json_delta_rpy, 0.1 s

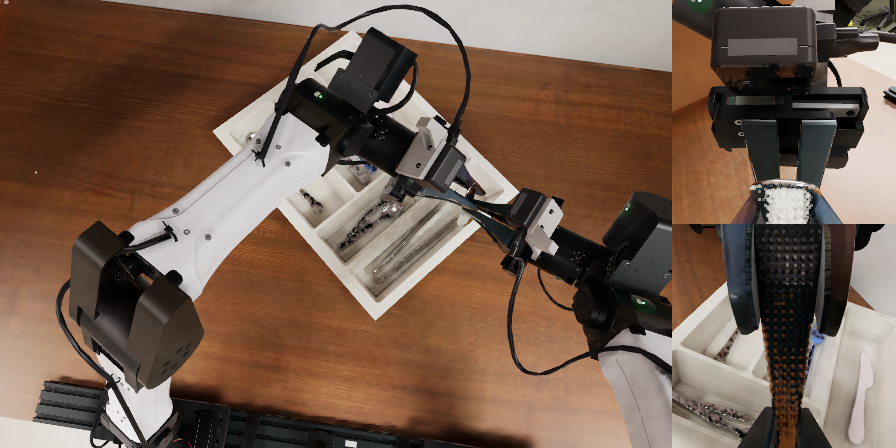R 345 -147 216, 45 85 -28, 89 -39 25, 9. L 340 -128 268, -35 -92 -20, -89 39 -24, 17. Camera 152 6 747, 26 4 -96, 15 -99 0

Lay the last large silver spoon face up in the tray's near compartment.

{"right": {"grip": 0.42}, "left": {"grip": 0.00}}
